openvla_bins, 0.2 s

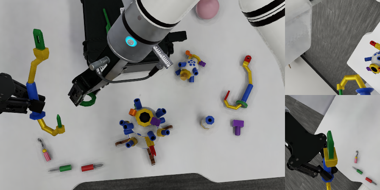R -87 -5 558, -49 45 74, 62 -42 66, 32. L -171 13 573, 87 30 40, -23 -47 85, 14. Camera 977, 0 -27 -96

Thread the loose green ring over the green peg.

112 131 115 125 114 121 0 127 128 128 128 127 128 0
